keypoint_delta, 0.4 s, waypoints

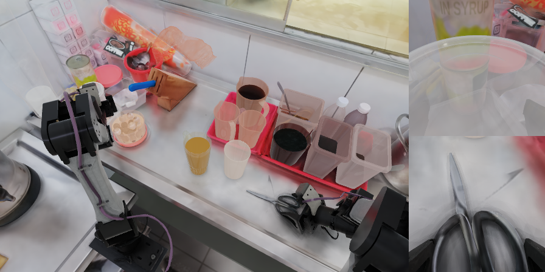R 275 754 300, -65 55 52, 63 1 78, 73. L -405 633 659, -36 17 92, 93 0 36, 79. Camera 767, 0 79 61, 100 0 0

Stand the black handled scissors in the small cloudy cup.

R500500500511500514488500486 L502513496496503497504503501
